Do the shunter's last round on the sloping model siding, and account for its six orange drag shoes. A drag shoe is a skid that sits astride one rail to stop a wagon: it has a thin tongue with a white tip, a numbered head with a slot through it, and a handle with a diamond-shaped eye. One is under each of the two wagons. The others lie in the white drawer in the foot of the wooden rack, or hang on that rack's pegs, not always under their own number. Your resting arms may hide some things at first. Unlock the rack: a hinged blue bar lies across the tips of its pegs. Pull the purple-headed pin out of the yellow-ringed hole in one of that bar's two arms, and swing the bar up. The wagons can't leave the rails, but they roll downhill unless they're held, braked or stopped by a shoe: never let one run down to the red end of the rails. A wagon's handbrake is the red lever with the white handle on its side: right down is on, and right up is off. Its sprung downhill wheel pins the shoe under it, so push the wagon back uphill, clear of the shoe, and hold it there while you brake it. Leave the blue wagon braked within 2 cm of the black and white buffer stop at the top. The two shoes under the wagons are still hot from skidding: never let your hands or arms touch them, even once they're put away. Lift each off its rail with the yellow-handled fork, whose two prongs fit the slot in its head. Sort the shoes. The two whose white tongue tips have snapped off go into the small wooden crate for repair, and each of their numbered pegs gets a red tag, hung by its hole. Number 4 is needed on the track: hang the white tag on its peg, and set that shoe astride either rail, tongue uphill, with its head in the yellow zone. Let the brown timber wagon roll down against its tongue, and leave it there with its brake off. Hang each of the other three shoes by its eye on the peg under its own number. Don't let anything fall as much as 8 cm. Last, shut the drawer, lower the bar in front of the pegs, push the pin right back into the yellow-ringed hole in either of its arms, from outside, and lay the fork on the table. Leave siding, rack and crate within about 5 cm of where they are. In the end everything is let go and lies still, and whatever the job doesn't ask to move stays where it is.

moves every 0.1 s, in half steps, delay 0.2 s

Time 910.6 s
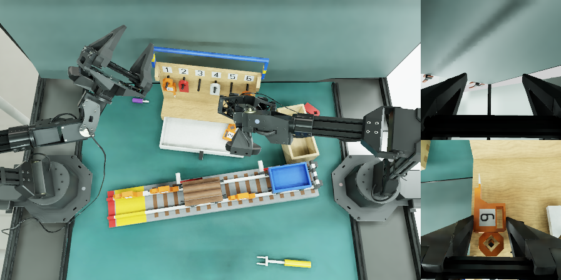C571 R531722354512574566401500517036 L468637357553459574436424504066

R501508513
R501508509
R500508504
R500508504
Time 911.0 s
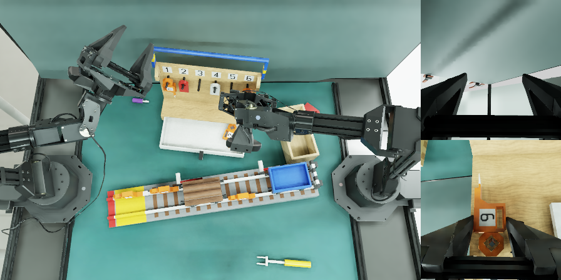C571 R531722355511574566401500517036 L468637357553459574436424504066

R500508504
R499506503
hold
hold
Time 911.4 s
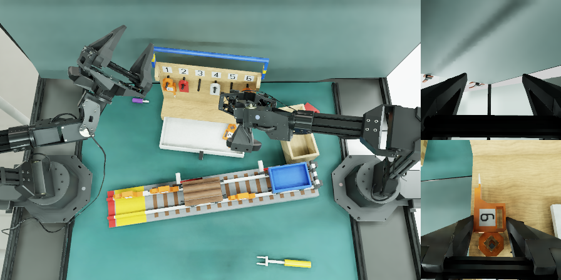C571 R531723356512574566401501517036 L468637357553459574436424504066

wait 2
R498498501502500499514
R497498499500500500511
R500498500500500500509
R496502498
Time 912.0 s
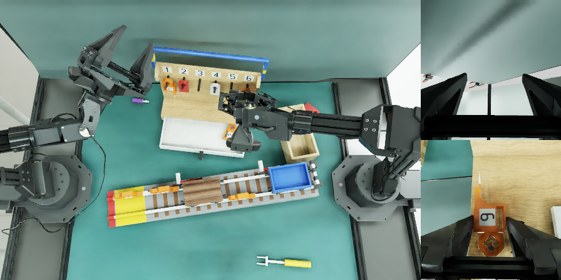C571 R532723357513574566402502518045 L468637357553459574436424504066

R495502496
R495500496
R495486484
R494470471
R490460454496500500500
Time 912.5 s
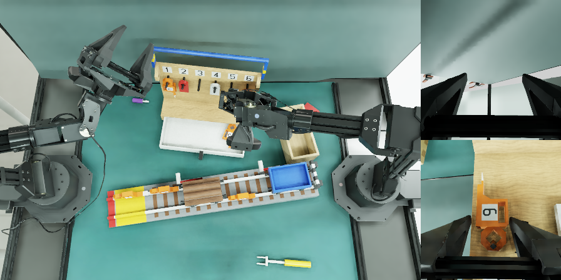C571 R532723357513574566402502518046 L468637357553459574436424504066

R487454442492502503500
R486486443481508507491
R487520452470512512491
R486546459464516513487
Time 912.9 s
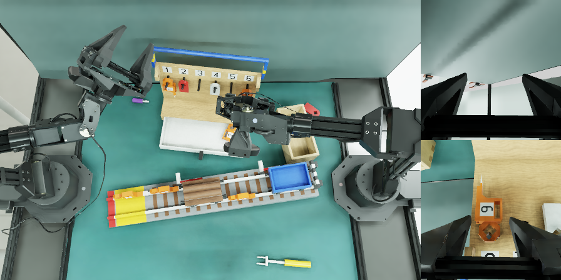C571 R528720346513580559402502519040 L468637357553459574436424504066

R486560462460518511491
R488564465460518511488
R486564466460518511492
R485564465459518509494
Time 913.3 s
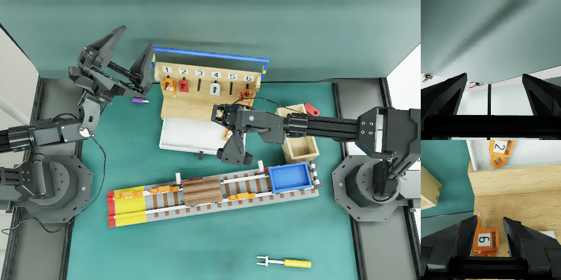C571 R525729338511592538403501526025 L468637357553459574436424504066

R486566462457518510500
R492542476472512508500
R496538482478510507500
R500542481479510504500
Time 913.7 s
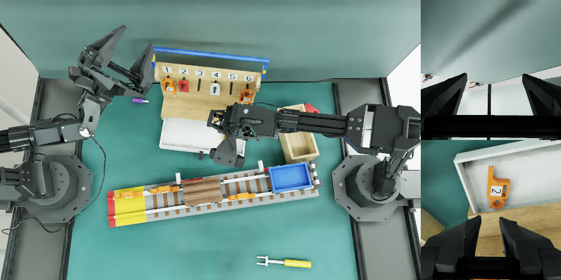C571 R521737333508598519405501532021 L468637357553459574436424504066

R502546480478510502500
R506530487484508501500
R508528495490508499500
R512528500494504499500
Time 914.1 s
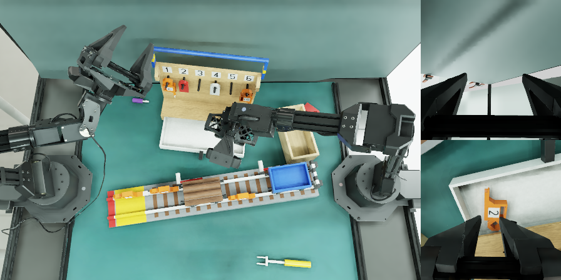C571 R519742329505600508406502535021 L468637357553459574436424504066

R513528502496504498500
R513526502496504498500
R512522500498504497500
R513524499497504495500
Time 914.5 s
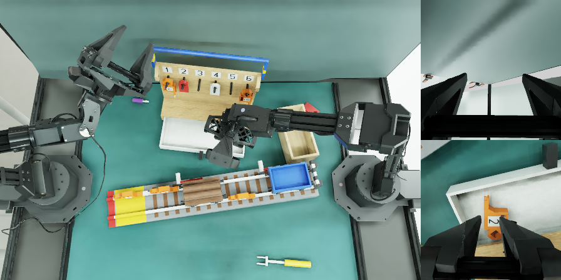C571 R519746329504600507407501536021 L468637357553459574436424504066

R513522502496504498500
R514520503496504498500
R513514502496506498500
R514508500498504497500
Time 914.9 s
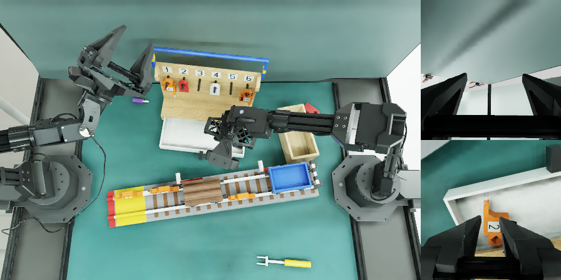C571 R519749329504600507407502536021 L468637357553459574436424504066

R515506502498504497500
R514506500498504497500
R513504502498504497500
R510502501
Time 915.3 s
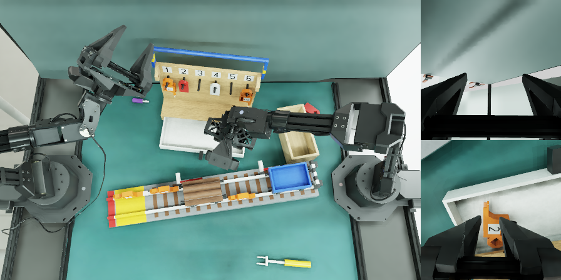C571 R519750329505600506407502536021 L468637357553459574436424504066

R506500501
hold
hold
hold
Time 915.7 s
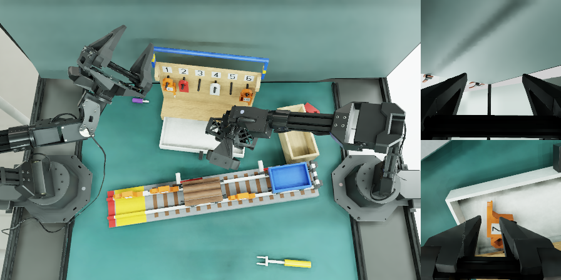C571 R520750329506600506407504537021 L468637357553459574436424504066

hold
R500510500
R501520502
R498524501
R500520500
R500518500
R498518501
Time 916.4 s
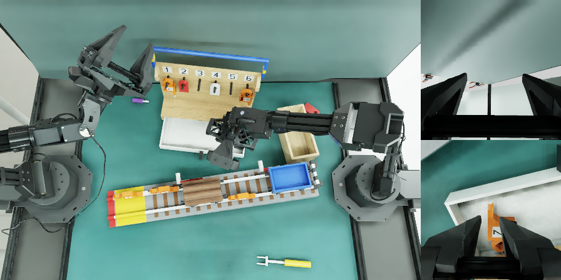C571 R520753329506600506407503537021 L468637357553459574436424504066

R500524500
R500524500
R500522500
R500514500
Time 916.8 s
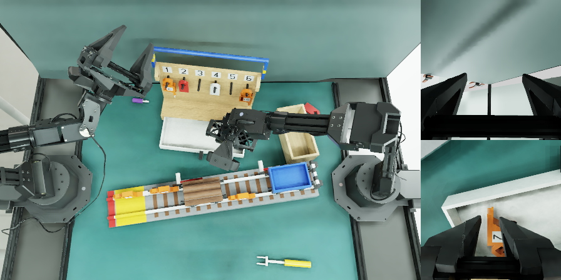C571 R520755329506600506407503537021 L468637357553459574436424504066

R500510500
R500506500
R500506500
R500504500
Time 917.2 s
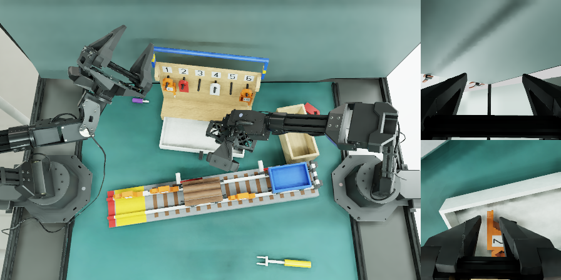C571 R520756329506600506407503537021 L468637357553459574436424504066

hold
hold
hold
hold
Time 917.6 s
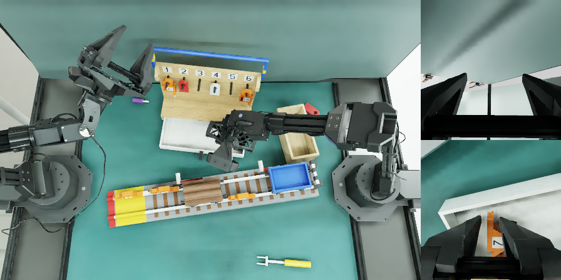C571 R520757329506600505407504537021 L468637357553459574436424504066

R500500500500502500480
R500500500500502500479
R500500500498502501492
R500500500500500500494
R500502500500500500494
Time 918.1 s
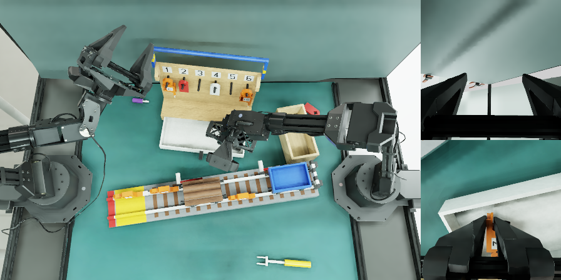C571 R520757329506600505407504538007 L468637357553459574436424504066

R500500500500500500494
R500482500
R500462500
R498446501
R492428503
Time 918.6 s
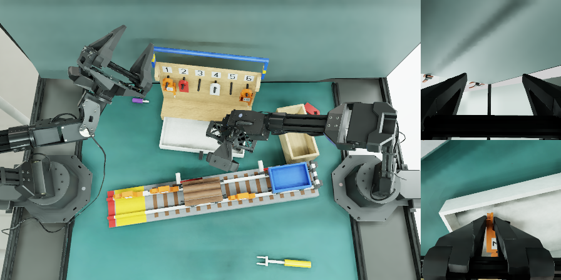C571 R521757329508600505408506538007 L468637357553459574436424504066

R486422504503500508494
R487420506503500508494
R487438506503500508500
R485450507505500508500
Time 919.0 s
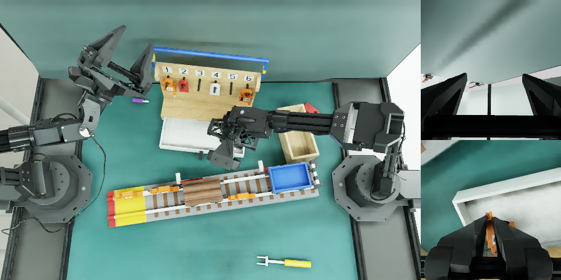C571 R522750328510599503408508538005 L468637357553459574436424504066

R484456508505500508500
R484458508504500510496
R484460508504500510496
R484462508506500510496
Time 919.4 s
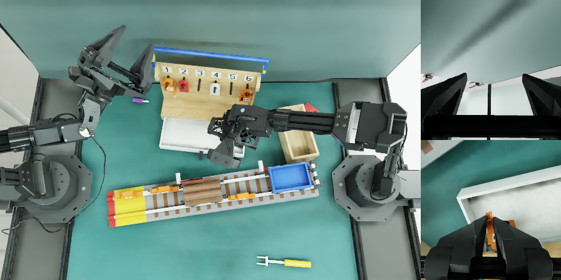C571 R522748328511599503408509538005 L468637357553459574436424504066

R485466507505498508496
R487474506504498507496
R492484505
R497496502
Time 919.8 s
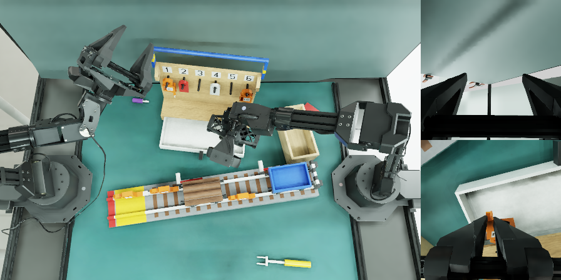C571 R521744329507600505408505538006 L468637357553459574436424504066

hold
R502506499
R506512499
R505512497
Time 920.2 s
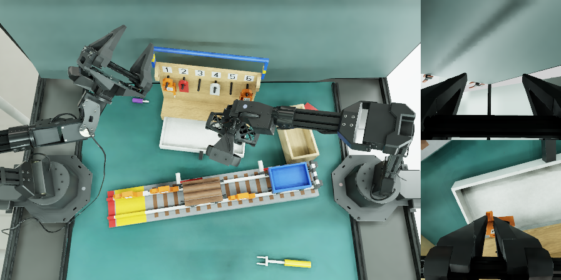C571 R520742329505600506408502538005 L468637357553459574436424504066

R504512500
R505512497
R505512497
R505510497
R506510499
R506510499
R504510500
R503506498
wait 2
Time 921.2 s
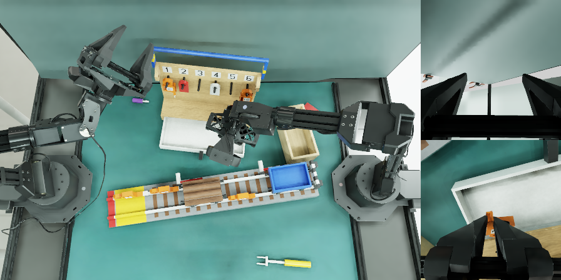C571 R520743329506600506407503538005 L468637357553459574436424504066

hold
R501486490
R501472478
R504444483
R506416487
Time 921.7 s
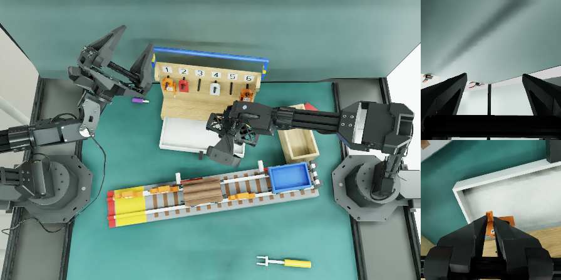C571 R522742329508600505408506538005 L468637357553459574436424504066

R527408498501490506496
R548416505503482508496
R568438512501476506496
R579456517500478504496
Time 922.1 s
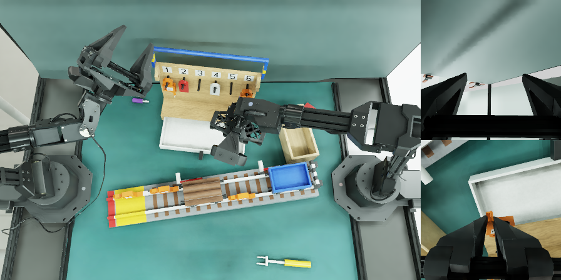C571 R526732327507600506406505532005 L468637357553459574436424504066

R571468515499480503496
R571476512499480503496
R574484513499478503496
R570486511501480502496
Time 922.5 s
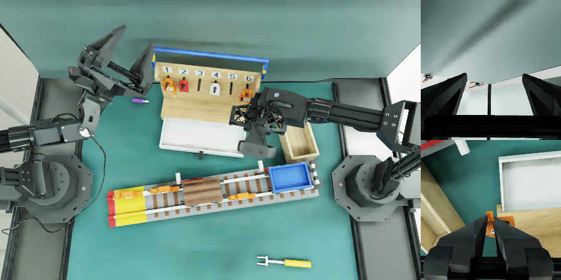C571 R540727330506600506402505519005 L468637357553459574436424504066

R572490514501480502496
R577494514501478502496
R572496514501480502496
R570498513499480503496
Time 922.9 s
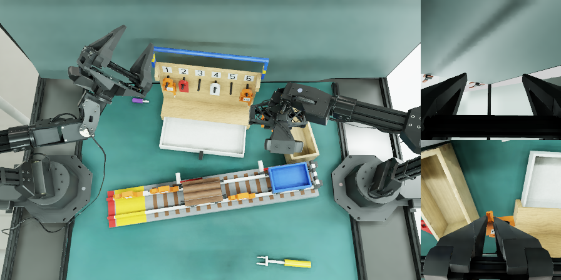C571 R554726332504600507400504504005 L468637357553459574436424504066

R566500511500480500496
R558502511500484500496
R543502509500488500496
R535506507500492500496
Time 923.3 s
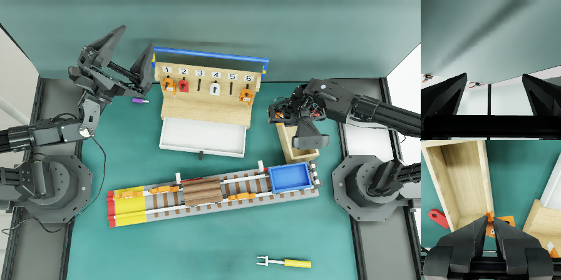C571 R566725335503600507400504492005 L468637357553459574436424504066

R529510505500492500496
R525510503500492500496
R521510503500494500496
R518510503
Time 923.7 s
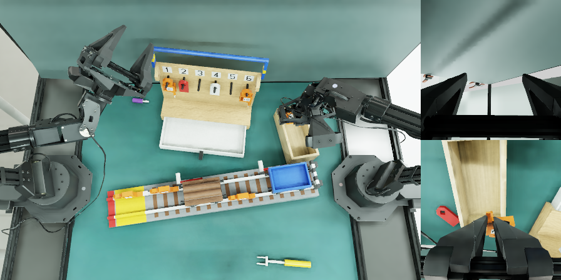C571 R571727336502600507401503486005 L468637357553459574436424504066

R515508502499496498496
R515508502499494498496
R515508502
R511506503
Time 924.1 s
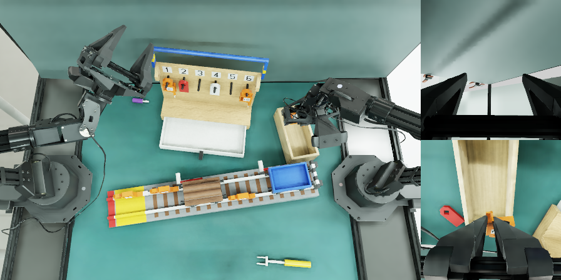C571 R574728336502600507402503483005 L468637357553459574436424504066

R507504500
R503502501
hold
hold
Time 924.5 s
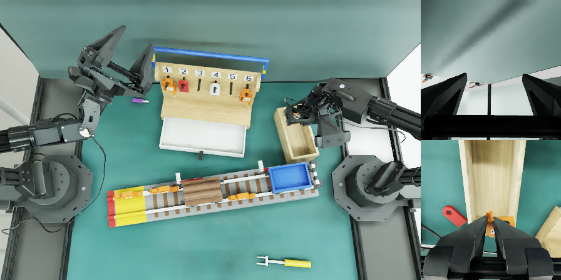C571 R576728337502600507402503482005 L468637357553459574436424504066

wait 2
R506530494498498501496
R508554490
R506546491
R503546493
R502546496
R501548497
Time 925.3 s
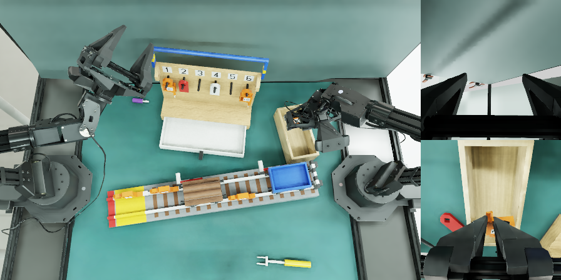C571 R577736335501600507402503481005 L468637357553459574436424504066

R501536497
R501530497
R502528499
R501526497
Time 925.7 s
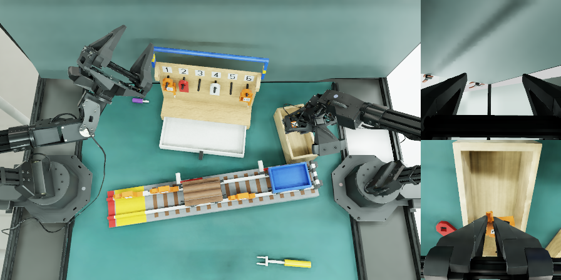C571 R577742335501600507402502481005 L468637357553459574436424504066

R502522496
R501520497
R502522496
R501522497
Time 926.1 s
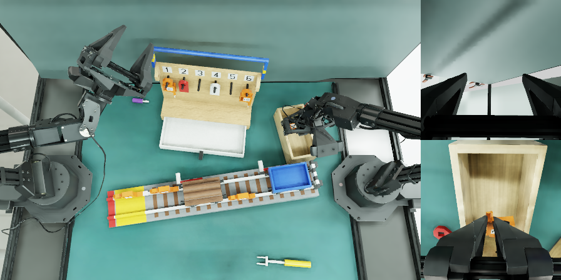C571 R577745335501600507402502481005 L468637357553459574436424504066

R503516498
R502510499
R502506496
R502506496
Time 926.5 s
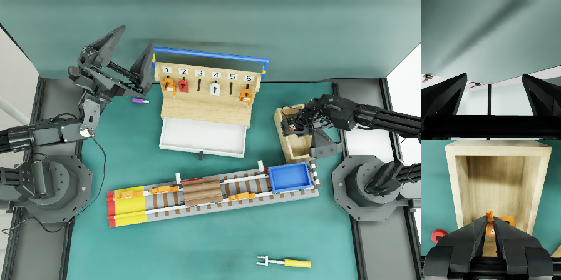C571 R577747335501600507402502481005 L468637357553459574436424504066

R502506496
R501504497
hold
hold
hold
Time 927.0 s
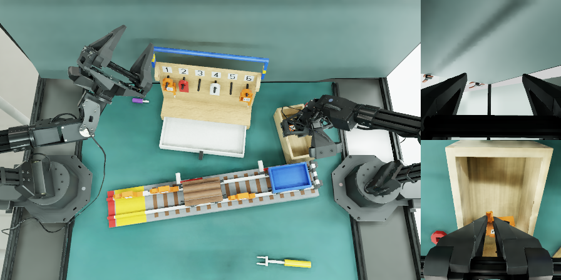C571 R577748335501600507402503481005 L468637357553459574436424504066

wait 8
R499500498500500500518
R500500500500500500518
R500500500500500500513
hold
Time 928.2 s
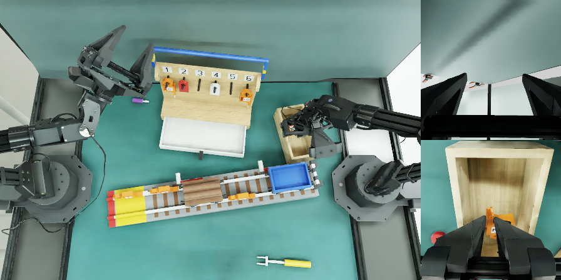C571 R577748335502600507402503481020 L468637357553459574436424504066

hold
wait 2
R500476500
R500450500
R503424512501510502507
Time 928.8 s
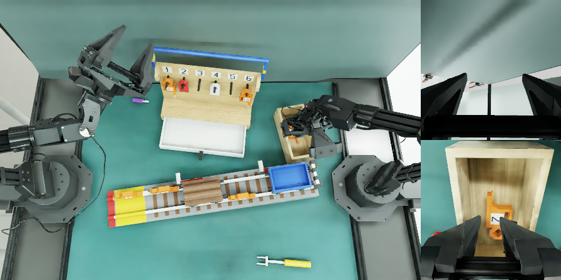C571 R578748335502600506402503481022 L468637357553459574436424504066

R506414525504520502507
R515422540504534502515
R521434548504540502512
R523452552501544502518
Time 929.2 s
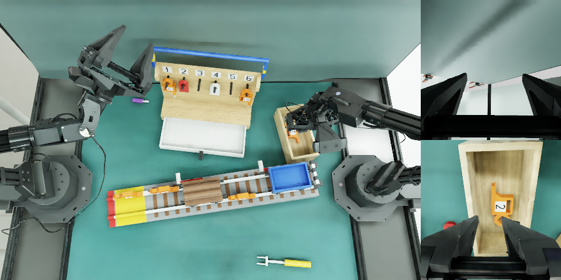C571 R579736337503600505400504491033 L468637357553459574436424504066

R523462552503544501512
R523478552503544501518
R524492551503544501512
R524510553501544502513
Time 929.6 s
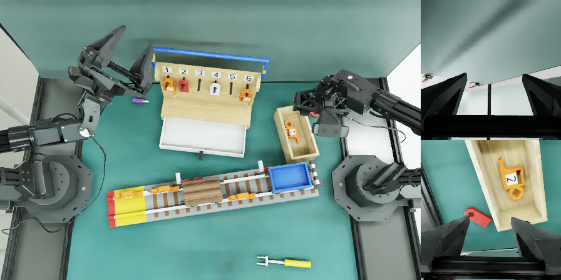C571 R583730345505600505402504518055 L468637357553459574436424504066

R524520553503544501508
R523536552503546501506
R522546555504546502500
R517546543503534501500
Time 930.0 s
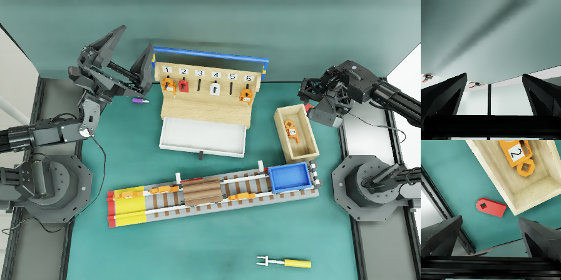C571 R587735353507600503411505544069 L468637357553459574436424504066

R515544531501526502500
R511540521501520502500
R509538518501518502500
R507526512500512500500
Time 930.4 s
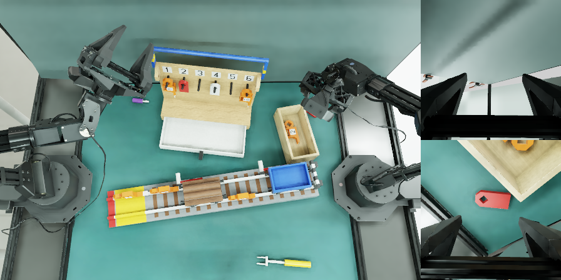C571 R589744360507600503420504561069 L468637357553459574436424504066

R504522507500508500500
R500522504
R499522503
R501514502
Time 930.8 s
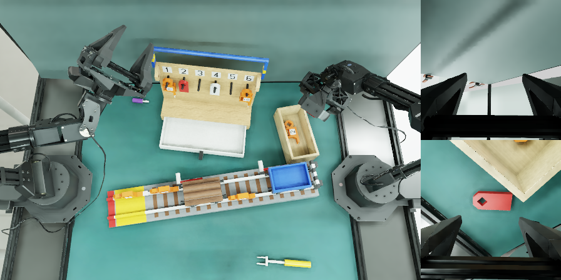C571 R590748362507600502423504563069 L468637357553459574436424504066

R501512502
R501512502
R501514502
R501514502
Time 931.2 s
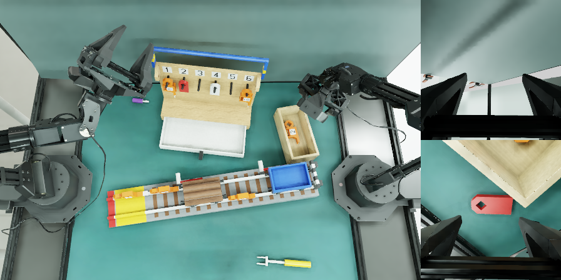C571 R590750362507600502423504564069 L468637357553459574436424504066

R501514502
R501508502
hold
hold
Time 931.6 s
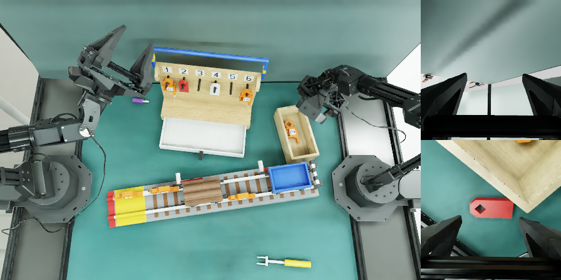C571 R590753362507600502423504564069 L468637357553459574436424504066

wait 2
R500508500500504500500
R498516501
R498516501
R499516503
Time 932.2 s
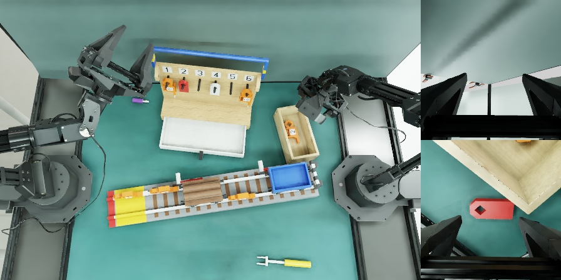C571 R590754362507600502424504565069 L468637357553459574436424504066

R501516502
R500516500
R500514500
R500516500
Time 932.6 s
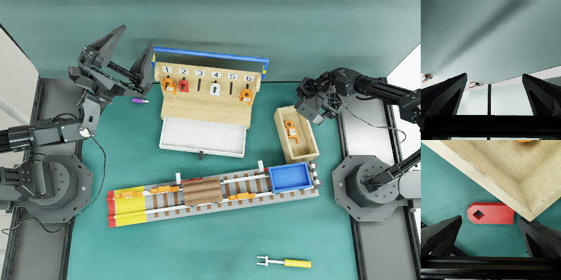C571 R590757362507600502424504565069 L468637357553459574436424504066

R499516498
R500510500
R499504498
R499502498
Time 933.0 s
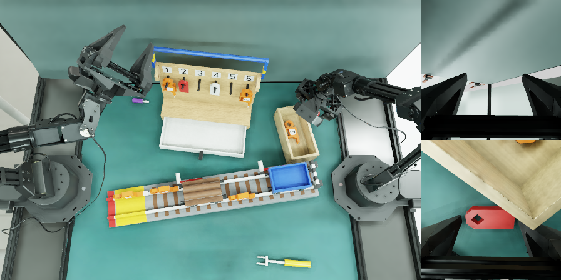C571 R590759362507600502424504565069 L468637357553459574436424504066

hold
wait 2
R502500499500500500460
R502500499500500500460
R502500499500500500460
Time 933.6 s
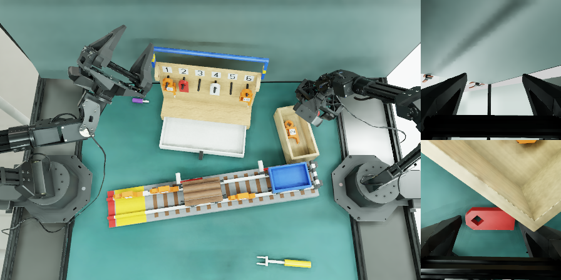C571 R590759362507600502425503566057 L468637357553459574436424504066

R500500500500500500460
R500500500500500500460
R501482494
R500462493
